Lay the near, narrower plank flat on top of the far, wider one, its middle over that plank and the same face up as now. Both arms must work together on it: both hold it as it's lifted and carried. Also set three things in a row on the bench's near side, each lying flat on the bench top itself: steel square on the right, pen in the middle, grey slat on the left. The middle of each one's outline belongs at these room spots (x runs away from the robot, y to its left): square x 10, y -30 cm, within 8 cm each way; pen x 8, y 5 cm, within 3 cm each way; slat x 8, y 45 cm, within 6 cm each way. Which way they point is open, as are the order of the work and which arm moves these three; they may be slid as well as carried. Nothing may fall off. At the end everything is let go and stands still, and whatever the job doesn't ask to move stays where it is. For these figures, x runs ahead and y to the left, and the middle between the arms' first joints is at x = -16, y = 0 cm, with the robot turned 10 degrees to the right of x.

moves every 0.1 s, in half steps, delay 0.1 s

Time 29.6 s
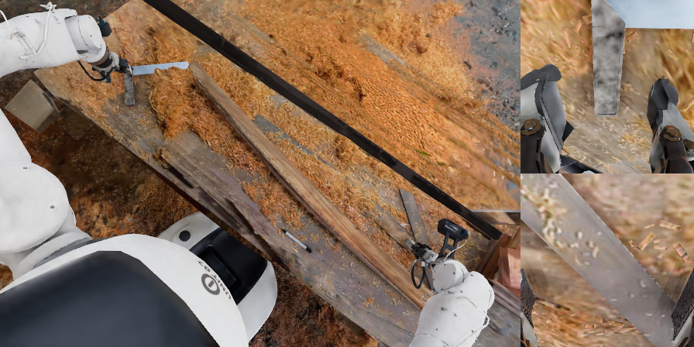C579 R624742235517594528586499450110e556642181 L382727380499599514599499513061e373608315

R480504505495492503500
R483504506496492502500
R480504505495492504500
R480504505494492505500
R482504504495492503500
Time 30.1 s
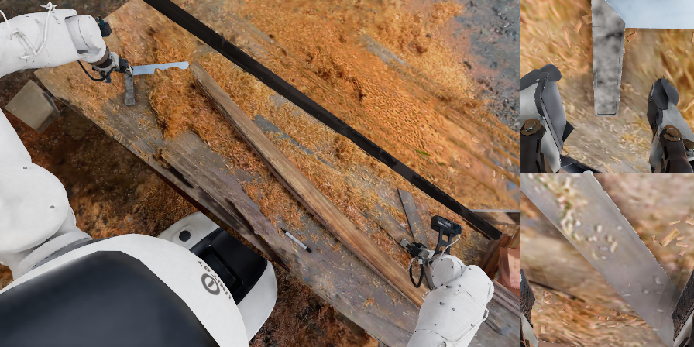C579 R620742235513596524590499456111e556641182 L382727380499599514599499513061e373608315

R482504504495492503500
R486504504497494503500
R491504504
R494504505
R494504505
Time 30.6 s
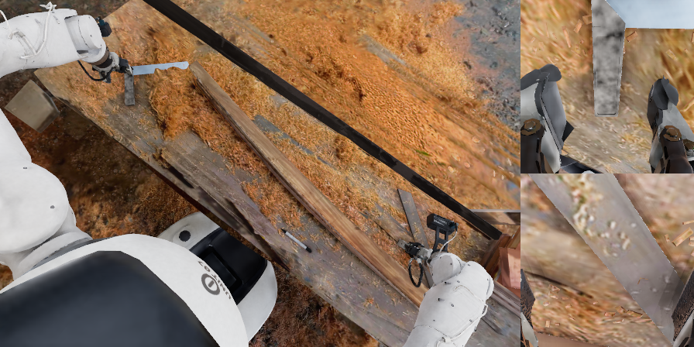C579 R619742235511597521591499459111e556641184 L382727380499599514599499513061e373608315

R493504503
R493504503
R493504503
R493504503
R493504503
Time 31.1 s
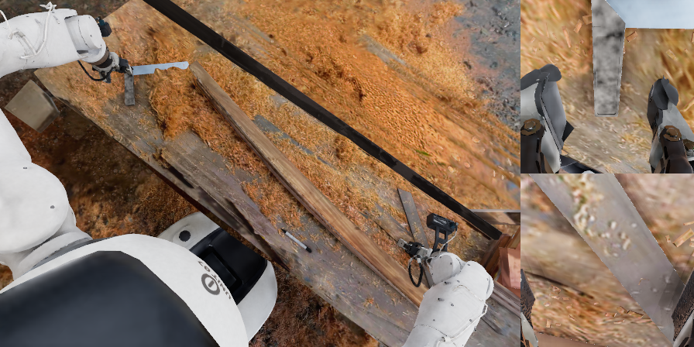C579 R619742236511597521591499459111e556641184 L382727380499599514599499513061e373608315

R495504503
R495504503
R495504503
R495504503
R495504503
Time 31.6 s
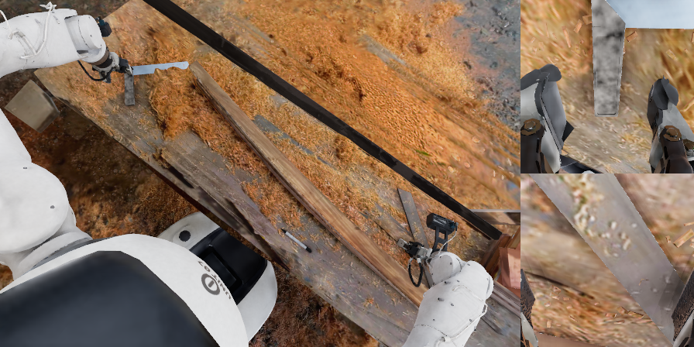C579 R619742236511597521591499459111e556641184 L382727380499599514599499513061e373608315

R503500512507500497500
R510496522515500493500
R505498535515500493500
R495500546514500496500
R487500557514500496500
R489500556513502494500
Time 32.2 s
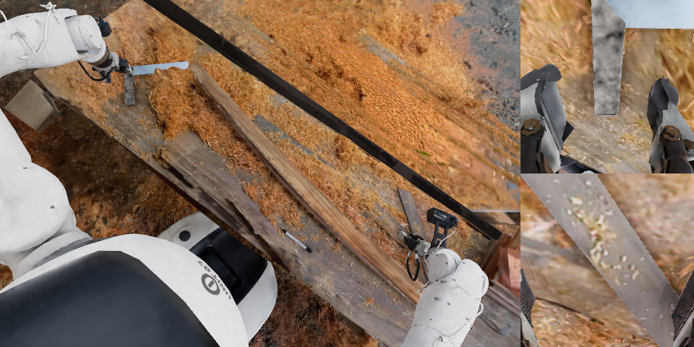C579 R619742244515593532591499459111e555641184 L382727380499599514599499513061e373608315

R487500557515500493500
R486502560515498495500
R480506542504500500500
R475508527496500502500
R468506513491494504500
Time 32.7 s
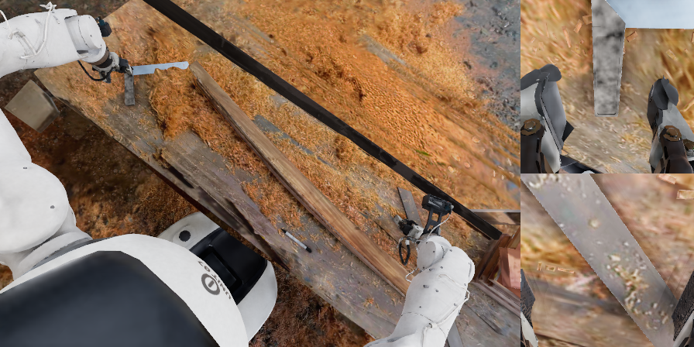C579 R617741256520590539591498458111e553643188 L382727380499599514599499513061e373608315

R463506502488486508500
R464506495484482508494
R469504490483484506494
R480504494491490504495
R482502495493490503493
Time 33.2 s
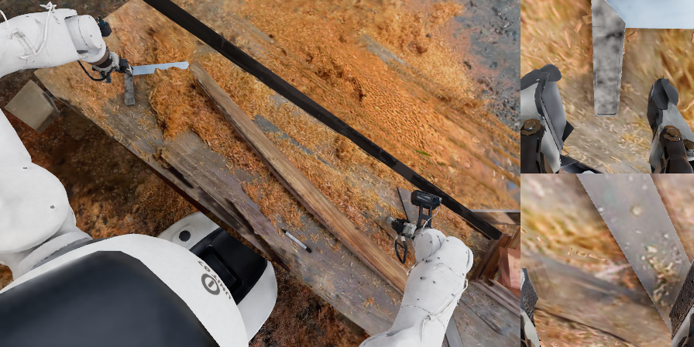C579 R611742255512595531595499468107e553642191 L382727380499599514599499513061e373608315

R481502491490488502494
R479504492488488503500
R484504494493492503500
R486504493493492503495
R483504492490490502495
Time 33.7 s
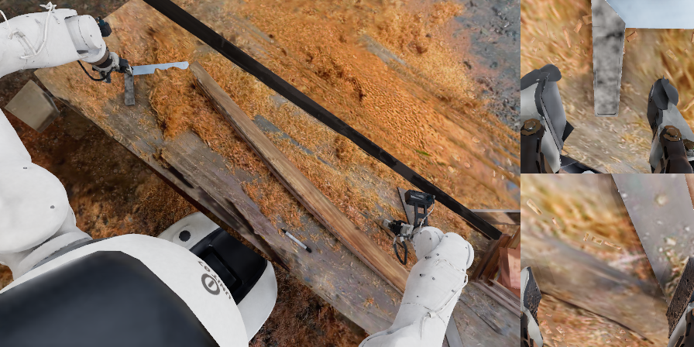C579 R608741253507597525597499476101e553641192 L382727380499599514599499513061e373608315

R483504492490490502500
R487504495496494502500
R492504497
R493504499
R496504500
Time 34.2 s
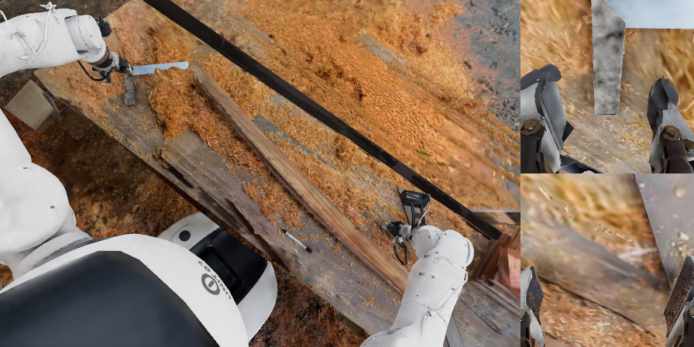C579 R606741252505598521598499480098e553640192 L382727380499599514599499513061e373608315

R496504500
R496504500
R495504498
R495504498
R496504500
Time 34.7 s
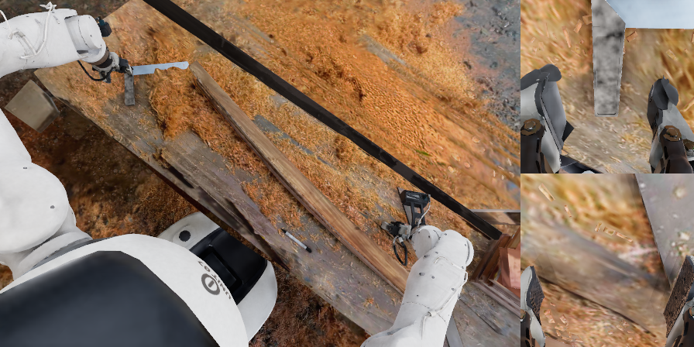C579 R606741252505598521598499481098e553640192 L382727380499599514599499513061e373608315

R496504500
R496504500
R497506499
R497504499
R495504498
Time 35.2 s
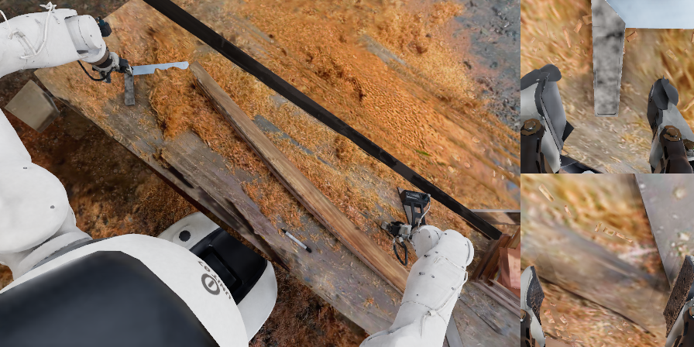C579 R606741252505598521598499481097e553640192 L382727380499599514599499513061e373608315

R495506498
R495504498
R497504497
R504486498504500500500
R512466497511502499500
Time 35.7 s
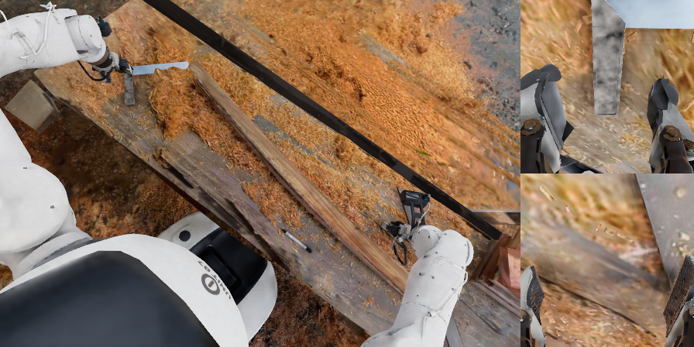C579 R605741252505598522598499481097e554640190 L382727380499599514599499513061e373608315

R531470496522506496509
R539486499532508494509
R540500490532510492513
R536504488528508494508
R523502494518504496505
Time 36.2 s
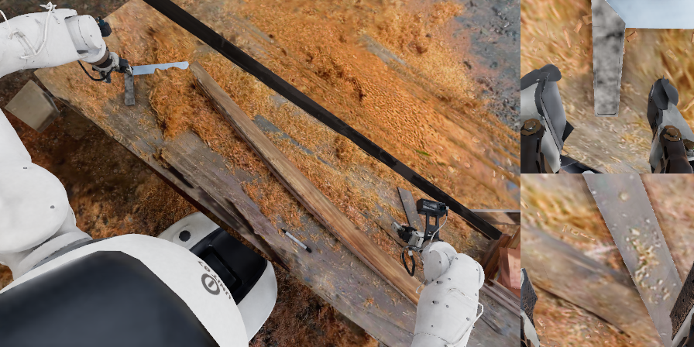C579 R614736252512590543597499475110e558639178 L382727380499599514599499513061e373608315

R515512495512504497505
R511516499510504498500
R509520496508502498500
R506514499506502499500
R504514498
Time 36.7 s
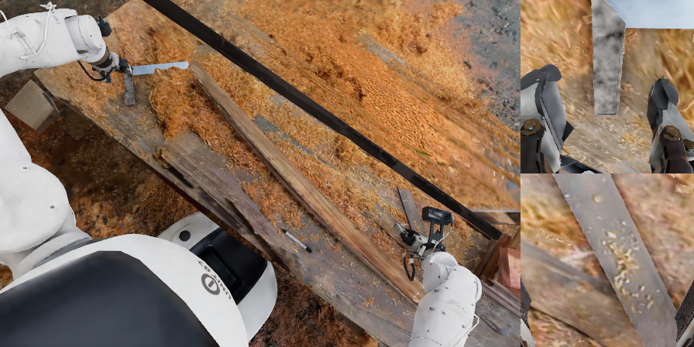C579 R618739251515584551596500472116e557642177 L382727380499599514599499513061e373608315

R498514501
R499514503
R498512501
R498512501
R497508499
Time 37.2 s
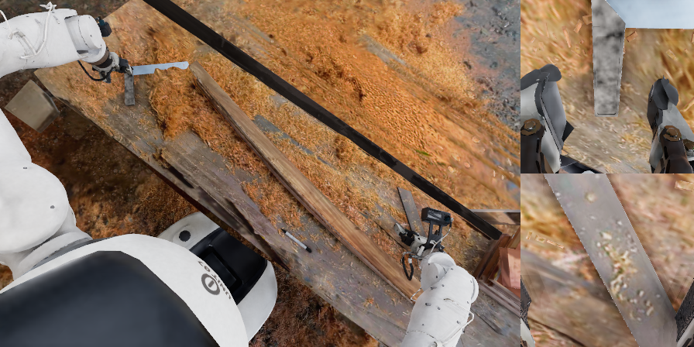C579 R618741251516584552596500472116e555644180 L382727380499599514599499513061e373608315

R496506500
R496504500
R496504500
R496504500
R496504500
R496504500
R497504499
hold
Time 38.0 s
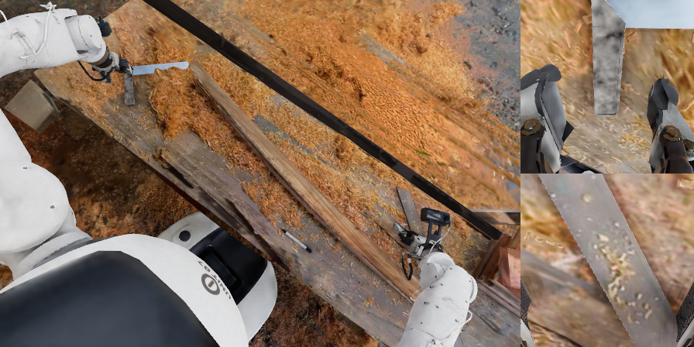C579 R618742251516584552596500472116e554644181 L382727380499599514599499513061e373608315

hold
hold
hold
R500504500
R500506500
R497508499
